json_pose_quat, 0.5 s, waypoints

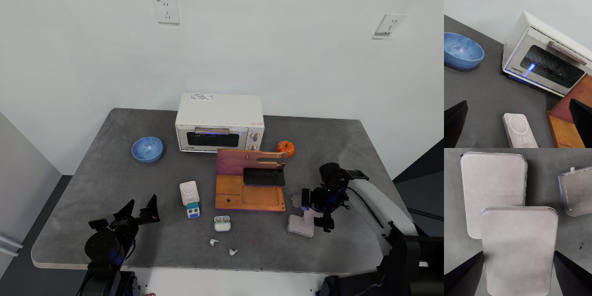R 244 -309 74, 0 -2 -100, 97 -22 1, 60. L 227 276 186, 98 -14 -16, -4 -87 50, 88. Camera -70 46 812, 64 -1 -77, 2 -100 3
{"right": {"position": [0.244, -0.309, 0.074], "rotation": [0.007, 0.782, 0.623, -0.004], "gripper": 0.060}, "left": {"position": [0.227, 0.276, 0.186], "rotation": [0.213, 0.749, 0.144, 0.611], "gripper": 0.088}}

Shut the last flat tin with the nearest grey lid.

{"right": {"position": [0.236, -0.279, 0.080], "rotation": [0.005, 0.787, 0.616, -0.004], "gripper": 0.018}, "left": {"position": [0.227, 0.275, 0.187]}}
